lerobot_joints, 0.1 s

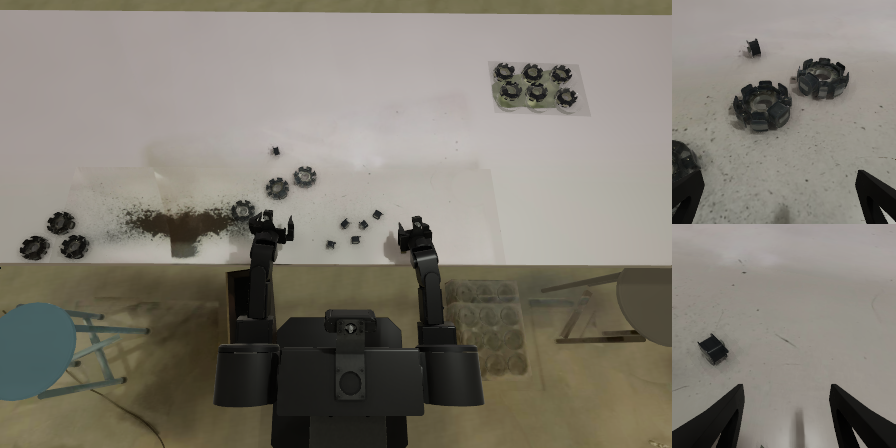R joints 1 11 0 -105 -10 8 43, 448 -223 88, 86 13 -50, 18 -98 6, 56. L joints 2 -9 1 102 10 -5 -41, 469 228 93, 89 -9 -46, -11 -99 -2, 99. Camera 56 29 1194, 33 0 -94, 0 -100 1
{"right_j1.pos": 0.6, "right_j2.pos": 11.2, "right_j3.pos": -0.1, "right_j4.pos": -104.7, "right_j5.pos": -10.3, "right_j6.pos": 8.1, "right_j7.pos": 43.2, "right_grip.pos": 56, "left_j1.pos": 2.0, "left_j2.pos": -8.9, "left_j3.pos": 0.7, "left_j4.pos": 102.2, "left_j5.pos": 9.6, "left_j6.pos": -5.4, "left_j7.pos": -41.1, "left_grip.pos": 99}

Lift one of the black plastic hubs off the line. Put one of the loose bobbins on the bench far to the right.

{"right_j1.pos": -3.9, "right_j2.pos": 15.3, "right_j3.pos": 2.2, "right_j4.pos": -103.3, "right_j5.pos": -14.4, "right_j6.pos": 13.9, "right_j7.pos": 49.4, "right_grip.pos": 57, "left_j1.pos": 8.8, "left_j2.pos": -12.1, "left_j3.pos": -1.5, "left_j4.pos": 97.0, "left_j5.pos": 13.0, "left_j6.pos": -10.6, "left_j7.pos": -46.9, "left_grip.pos": 99}
